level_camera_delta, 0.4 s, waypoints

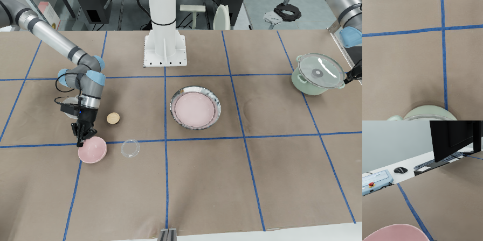R -422 734 212, -25 46 -85, -91 19 38, 4. L 784 573 458, 9 99 6, -100 9 0, 87. Camera 807, 3 91 41, 100 -3 0

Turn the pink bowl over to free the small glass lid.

R499506500499500499496 L500500500500500500499
